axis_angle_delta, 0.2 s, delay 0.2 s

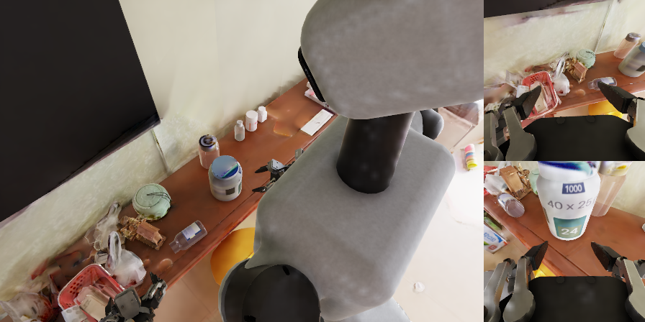R 320 -184 72, 67 46 -59, 56 -83 0, 84. L 293 343 249, 78 -19 -59, -24 -97 0, 100. Camera -14 269 995, 39 -44 -81, -75 -66 0

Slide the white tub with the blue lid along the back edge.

right position: 0.2 0.3 -0.9; rotation: 0.44 -0.42 0.79 1.6; gripper: 8.4
